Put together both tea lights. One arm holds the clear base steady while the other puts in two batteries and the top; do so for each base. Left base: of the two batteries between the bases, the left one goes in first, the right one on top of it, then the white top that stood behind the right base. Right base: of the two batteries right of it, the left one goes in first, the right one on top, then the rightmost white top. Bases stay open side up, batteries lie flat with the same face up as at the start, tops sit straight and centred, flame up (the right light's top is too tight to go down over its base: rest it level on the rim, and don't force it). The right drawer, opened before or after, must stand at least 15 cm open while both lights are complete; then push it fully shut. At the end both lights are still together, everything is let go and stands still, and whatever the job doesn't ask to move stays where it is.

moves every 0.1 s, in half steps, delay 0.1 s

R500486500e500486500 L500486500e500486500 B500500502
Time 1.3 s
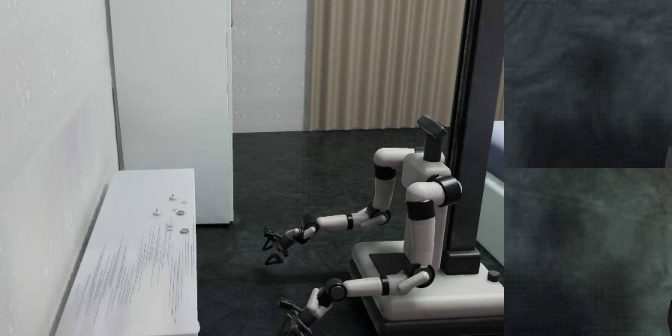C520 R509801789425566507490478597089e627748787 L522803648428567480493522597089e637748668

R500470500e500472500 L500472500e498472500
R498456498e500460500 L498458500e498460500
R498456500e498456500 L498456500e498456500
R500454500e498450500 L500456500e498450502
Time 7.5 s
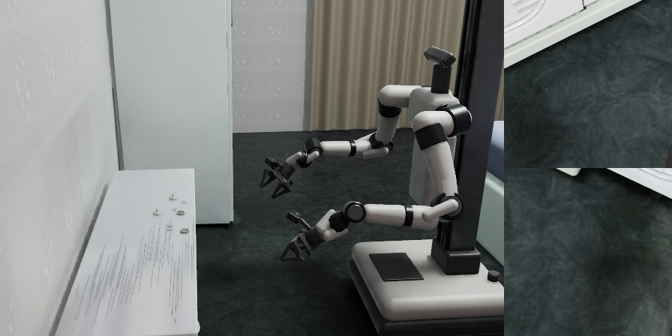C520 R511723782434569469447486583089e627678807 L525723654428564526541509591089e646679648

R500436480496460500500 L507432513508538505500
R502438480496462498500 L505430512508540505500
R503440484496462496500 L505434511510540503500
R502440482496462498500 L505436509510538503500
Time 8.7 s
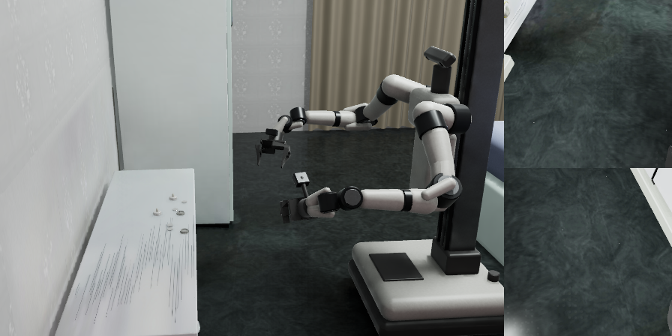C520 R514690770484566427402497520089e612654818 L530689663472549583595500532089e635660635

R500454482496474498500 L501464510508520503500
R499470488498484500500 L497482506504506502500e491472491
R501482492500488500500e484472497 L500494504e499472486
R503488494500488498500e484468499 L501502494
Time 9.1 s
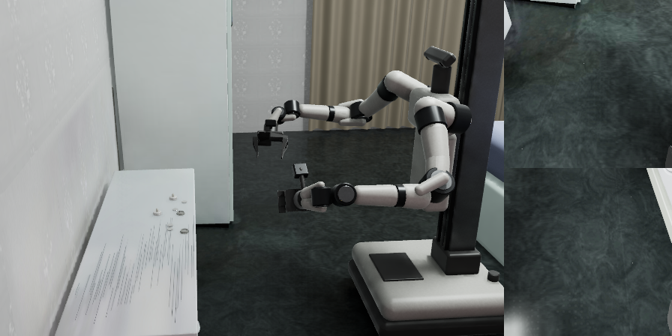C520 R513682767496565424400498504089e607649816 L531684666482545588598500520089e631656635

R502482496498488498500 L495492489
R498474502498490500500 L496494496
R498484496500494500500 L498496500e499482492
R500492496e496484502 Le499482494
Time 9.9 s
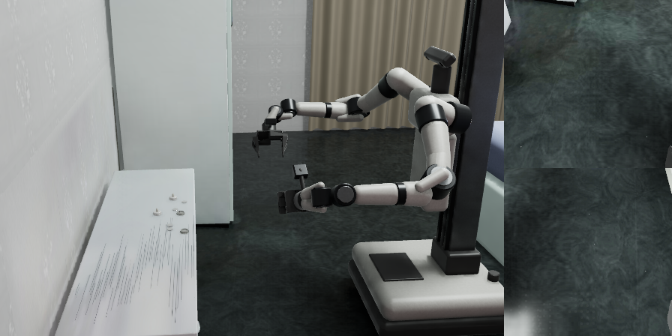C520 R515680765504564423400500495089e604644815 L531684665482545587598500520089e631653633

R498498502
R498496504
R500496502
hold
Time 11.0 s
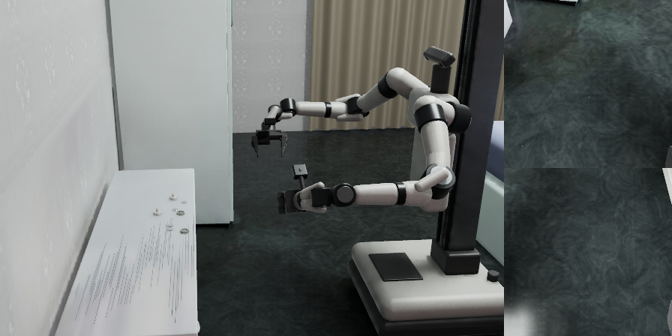C520 R513680766503565424400500496089e603644815 L530684665481545587598500521089e630653633

B519502500
B519502500
B520502500
B520502500
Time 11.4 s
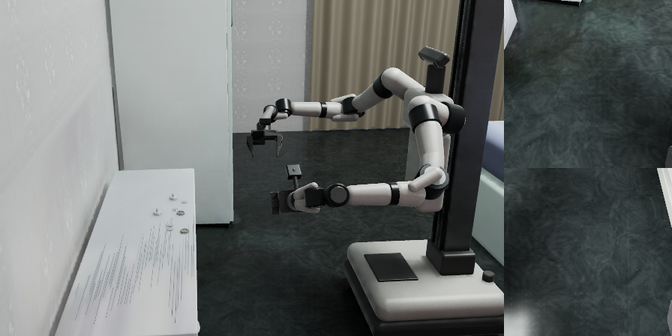C520 R508680765503565424400500496089e598644814 L525684664481545587598500521089e625653632

B520502500
B520502500
B519502500
B519502500
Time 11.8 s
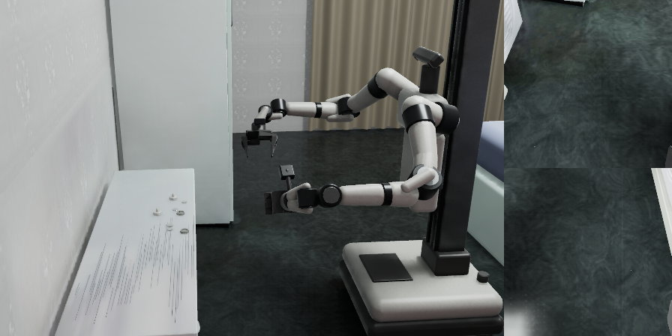C520 R503680764503565424400500496089e593644813 L520684663481545587598500521089e620653632

B519502500
B519502500
B520502500
B520502500
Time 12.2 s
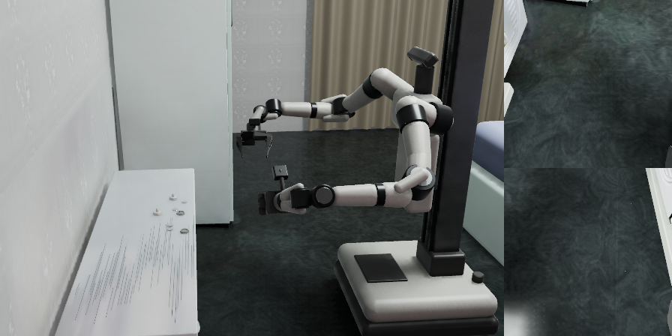C520 R498680764503565424400500496089e588644813 L515684662481545587598500521089e615653631

B520502500
B519502500
B519502500
B519502500
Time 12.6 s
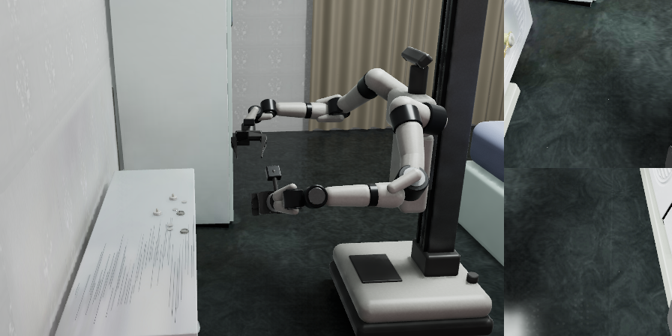C520 R493680763503565424400500496089e583644812 L510684661481545587598500521089e610653630

B519502500
B520502500
B520502500
B520502500
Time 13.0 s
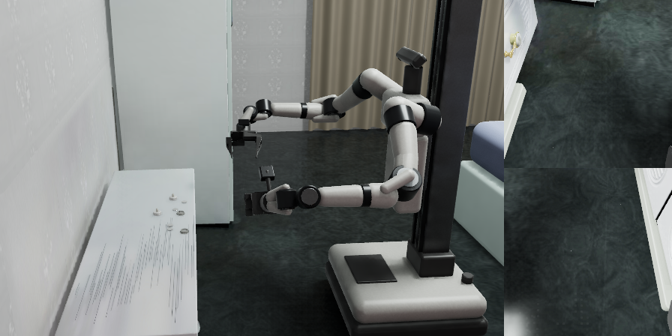C520 R488680762503565424400500496089e578644811 L505684661481545587598500521089e605653629

B519502500
B519502500
B519502500
B519502500
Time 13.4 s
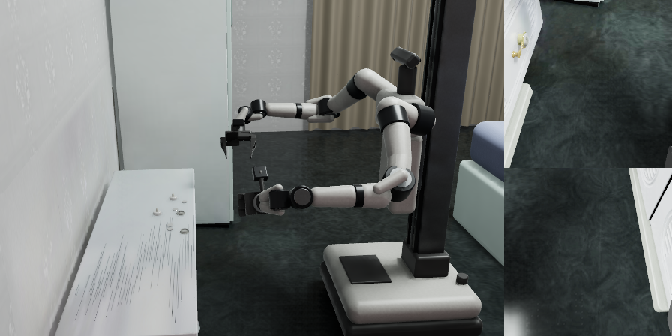C520 R483680761503565424400500496089e573644810 L500684660481545587598500521089e600653628

B520502500
B520502500
B520502500
B520502500
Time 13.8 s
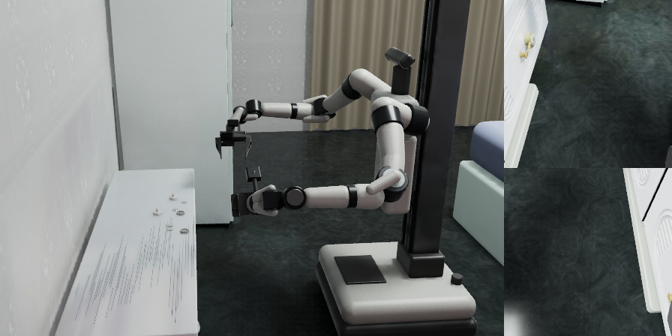C520 R478680760503565424400500496089e568644809 L495684659481545587598500521089e595653628

B519502500
B519502500
B519502500
B519502500
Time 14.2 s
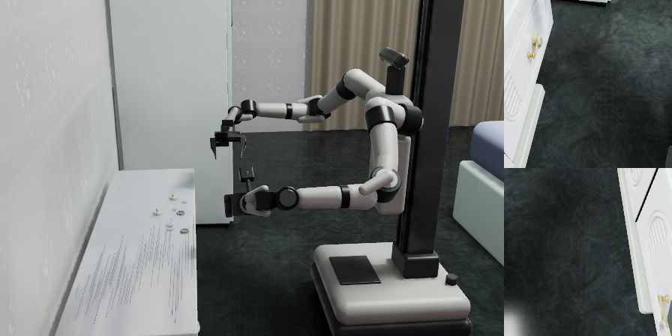C520 R473680760503565424400500496089e563644809 L490684658481545587598500521089e590653627

B520502500
B520502500
B520502500
B519502500
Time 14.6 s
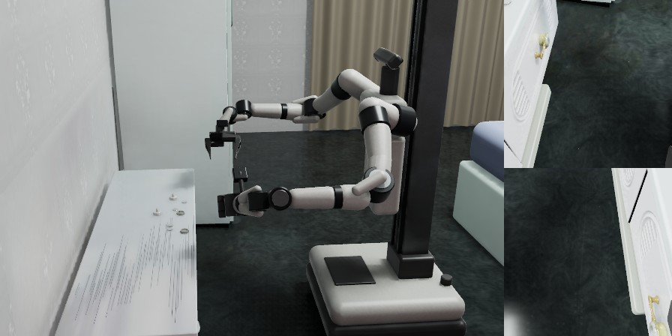C520 R468680759503565424400500496089e558644808 L485684657481545587598500521089e585653626

B519502500
B519502500
B519502500
B520502500
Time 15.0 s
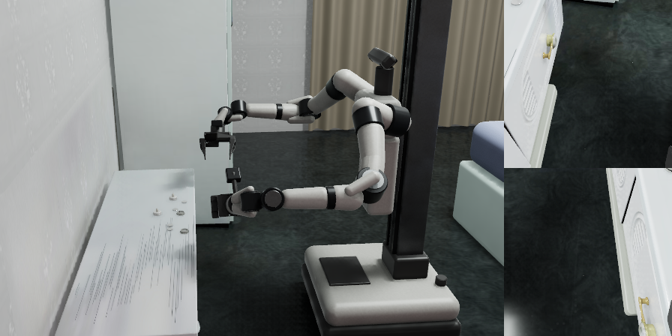C520 R464680758503565424400500496089e553644807 L480684657481545587598500521089e580653625

B520502500
B520502500
B519502500
B519502500
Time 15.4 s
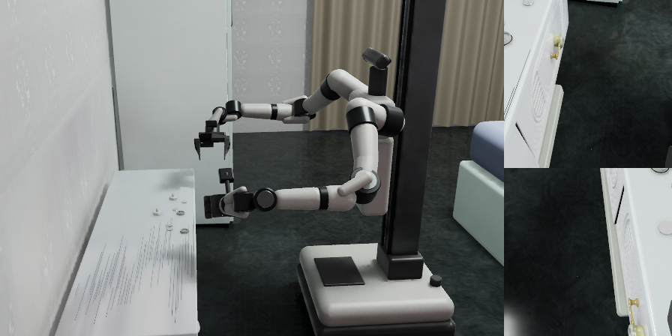C520 R458680757503565424400500496089e548644806 L475684656481545587598500521089e575653624

B519502500
B519502500
B520503500
B520503500
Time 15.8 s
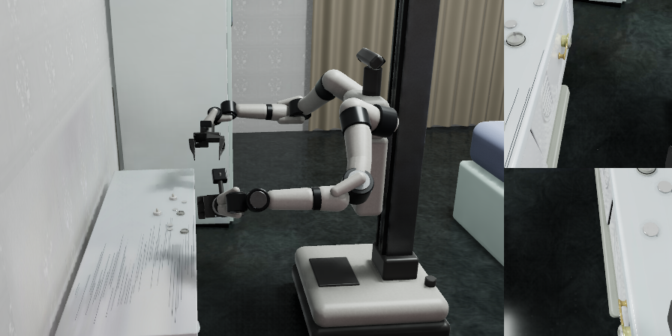C520 R454680756503565424400500496089e543644805 L470684655481545587598500521089e570653623

B520502500
B520502500
B519502500
B519502500
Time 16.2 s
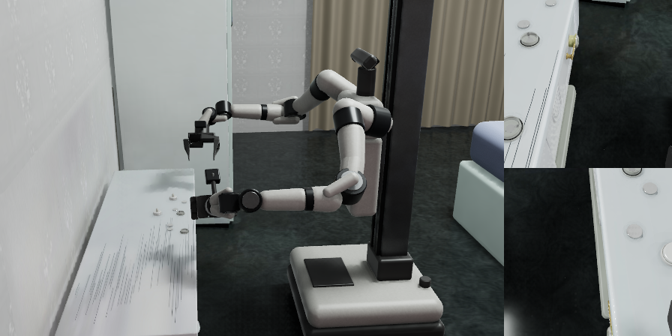C520 R448680755503565424400500496089e538644805 L465684654481545587598500521089e565653623

B519502500
B519502500
B519502500
B520502500
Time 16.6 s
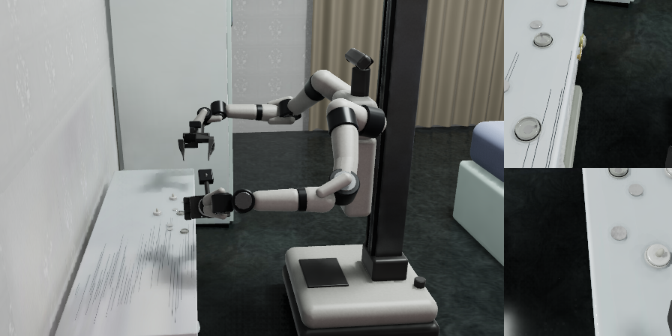C520 R444680755503565424400500496089e533644804 L460684653481545587598500521089e560653622

B520502500
B520502500
B520502500
B519502500
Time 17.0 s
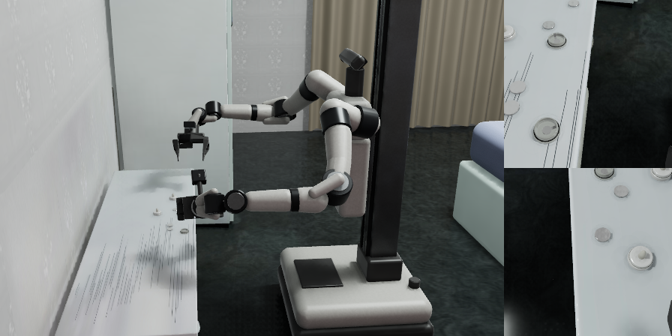C520 R439680754503565424400500496089e528644803 L455684652481545587598500521089e555653621

B519502500
B519502500
B519502500
B519502500
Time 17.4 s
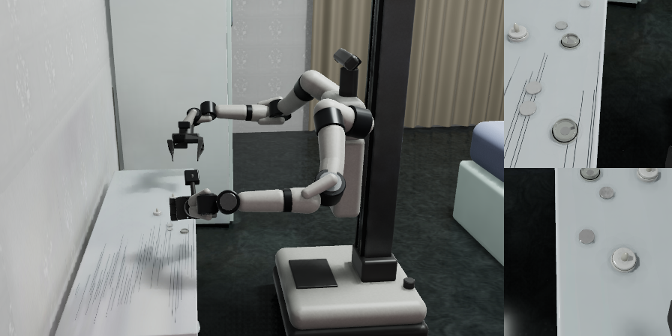C520 R434680753503565424400500496089e523644802 L450684652481545587598500521089e550653620

B520502500
B520502500
B520502500
B520502500
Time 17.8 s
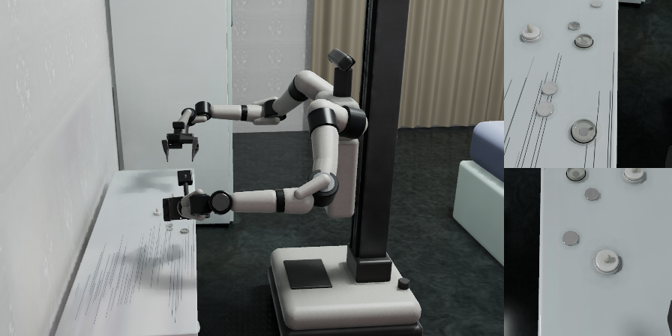C520 R429680752503565424400500496089e518644801 L445684651481545587598500521089e545653619

B519502500
B519502500
B519502500
B519502500
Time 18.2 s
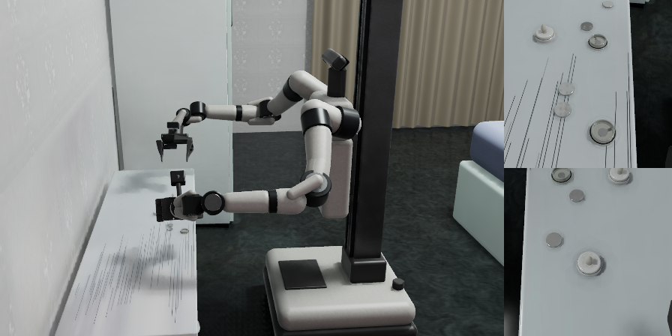C520 R424680751503565424400500496089e513644801 L440684650481545587598500521089e540653619

B519502500
B520502500
B520502500
B520502500
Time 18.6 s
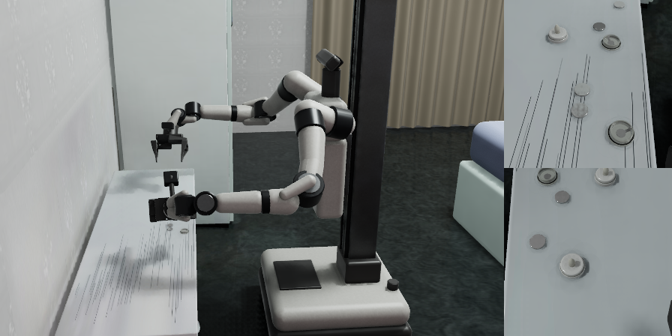C520 R419680751503565424400500496089e508644800 L435684649481545587598500521089e535653618

B520502500
B519502500
B514502500
B509502499
